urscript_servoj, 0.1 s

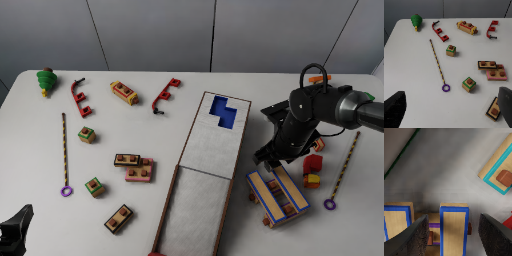R joints 20 103 -60 1 51 -5, 296 -199 69, 1 2 -100, 41 -91 -1, 50. L joints 2 -1 -30 0 67 -3, 99 308 248, 85 4 -52, 6 -100 3, 94. Camera -35 5 665, 58 1 -81, 1 -100 0
servoj([0.3468, 1.7931, -1.0398, 0.0121, 0.8849, -0.0872]) # right
rq_move(119) # right
servoj([0.0279, -0.0104, -0.5207, -0.0052, 1.1709, -0.0482]) # left
rq_move(0) # left

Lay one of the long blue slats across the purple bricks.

servoj([0.3464, 1.8498, -0.9973, 0.0088, 0.8026, -0.0766]) # right
rq_move(121) # right
